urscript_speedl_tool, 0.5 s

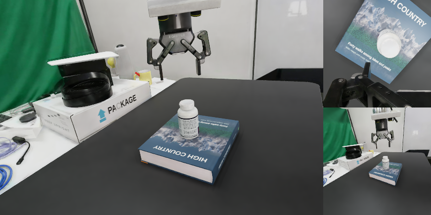R 29 141 494, 0 100 1, -100 0 -5, 90. Camera 354, -5 40 91, 99 13 0

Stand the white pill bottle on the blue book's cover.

speedl(in_tool([0.001, 0.001, 0.000, 0.00, 0.00, 0.00]), a=5)
rq_move(1)
